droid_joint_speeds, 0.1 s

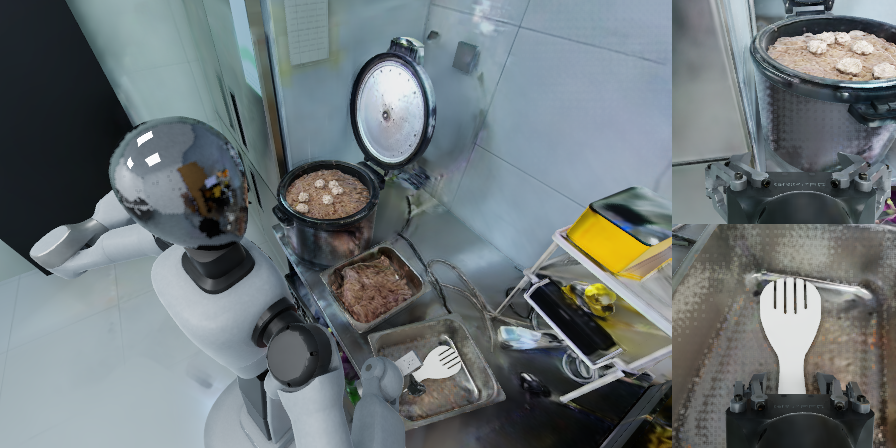R joints -124 32 43 135 85 -18 53, 283 -388 13, 53 -21 -82, -36 -93 0, 59. L joints 142 -52 -112 -123 -51 35 52, 302 450 258, 73 -32 -60, -40 -91 0, 102. Camera -105 -402 1019, 50 47 -73, 68 -73 0

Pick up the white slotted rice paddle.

[-0.02, 0.00, 0.04, 0.02, 0.02, -0.02, 0.02, 0.82, 0.00, 0.00, 0.00, 0.00, 0.00, 0.00, 0.00, 0.00]
